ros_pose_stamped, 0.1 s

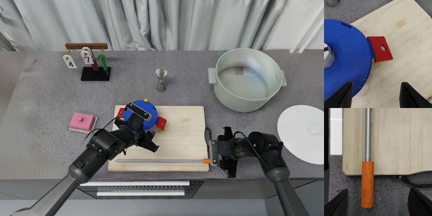R 250 -185 85, 15 35 -93, 99 0 16, 60. L 312 58 160, 51 -38 -77, -60 -80 0, 44. Camera 3 -2 870, 48 1 -87, 0 -100 -1
right_pose: {position: {x: 0.2501, y: -0.1852, z: 0.0846}, orientation: {x: -0.684, y: -0.703, z: -0.180, w: 0.069}}
right_gripper: {position: 0.0597}
left_pose: {position: {x: 0.3116, y: 0.0580, z: 0.1596}, orientation: {x: 0.893, y: -0.299, z: 0.319, w: 0.107}}
left_gripper: {position: 0.0438}

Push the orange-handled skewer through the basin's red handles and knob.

right_pose: {position: {x: 0.2479, y: -0.1898, z: 0.0724}, orientation: {x: -0.688, y: -0.704, z: -0.158, w: 0.076}}
left_pose: {position: {x: 0.3150, y: 0.0576, z: 0.1617}, orientation: {x: 0.891, y: -0.299, z: 0.324, w: 0.106}}
left_gripper: {position: 0.0440}
